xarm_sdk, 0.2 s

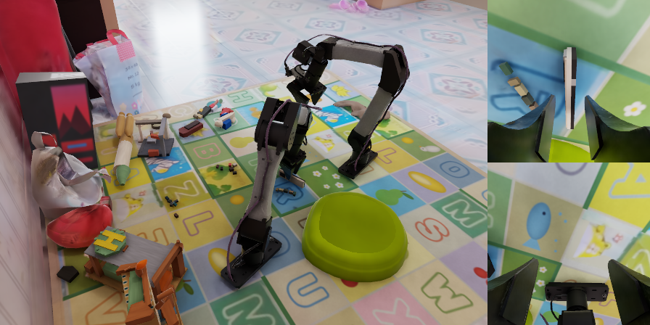R 248 -290 177, 33 0 -94, 1 -100 0, 84. L 137 -53 38, 24 1 -97, 2 -100 -1, 36. Camera -418 802 873, 53 -58 -62, -73 -68 0
right.set_servo_cartesian([248.4, -290.5, 177.3, -179.9, -19.4, 0.3])
right.set_gripper_position(825)
left.set_servo_cartesian([136.8, -52.7, 37.9, -179.7, -13.9, 1.1])
left.set_gripper_position(347)

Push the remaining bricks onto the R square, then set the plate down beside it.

right.set_servo_cartesian([248.3, -290.5, 177.3, -179.9, -19.4, 0.3])
right.set_gripper_position(827)
left.set_servo_cartesian([136.9, -52.8, 40.9, -180.0, -14.0, 0.8])
left.set_gripper_position(340)
